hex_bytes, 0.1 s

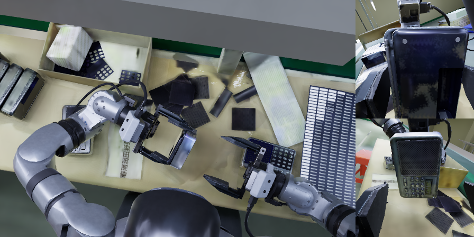R 78 805 67, -91 1 40, 39 -26 88, 79. L 3 805 92, 86 -9 -50, -45 31 -84, 70. Camera 935, 0 98 18, 100 0 0

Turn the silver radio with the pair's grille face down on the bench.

7FE7FE8048008008000007D682D7ED74276284F46F
